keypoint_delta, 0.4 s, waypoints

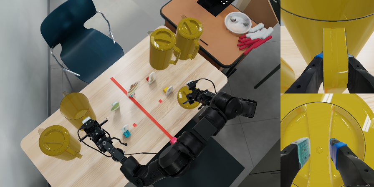R 295 1364 518, -24 88 40, 86 1 51, 20. L -274 1203 321, -58 43 69, 77 2 64, 7. Camera 1415, 0 93 36, 100 0 0

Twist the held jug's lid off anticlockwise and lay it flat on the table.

R502512499518500510483500489 L499508502492492498502492506
